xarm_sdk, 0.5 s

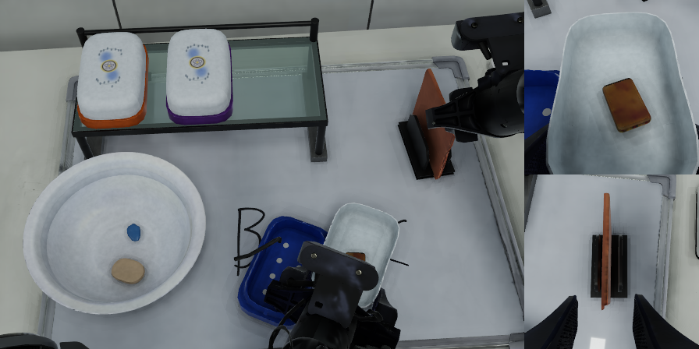R 414 -241 162, 50 7 -86, 12 -99 -1, 35. L 260 -92 52, 69 -33 -65, -43 -90 0, 77. Camera 2 7 729, 52 -2 -85, -5 -100 -1
right.set_servo_cartesian([413.7, -240.9, 162.5, -179.4, -30.2, 6.4])
right.set_gripper_position(299)
left.set_servo_cartesian([260.3, -92.1, 52.2, -180.0, -49.7, -25.7])
left.set_gripper_position(654)

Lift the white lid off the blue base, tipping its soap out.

right.set_servo_cartesian([413.8, -240.9, 162.2, -179.4, -30.2, 6.4])
right.set_gripper_position(306)
left.set_servo_cartesian([260.1, -90.8, 44.8, -179.6, -49.4, -25.7])
left.set_gripper_position(561)
